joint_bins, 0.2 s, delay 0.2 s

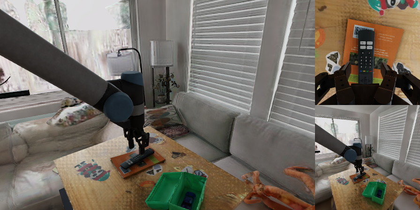R joints -182 -68 109 -131 -90 163, 558 119 67, -1 0 -100, -26 96 0, 57. Camera 322 -485 488, 45 82 -35, 87 -49 -2

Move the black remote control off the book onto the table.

128 130 129 125 128 128 171
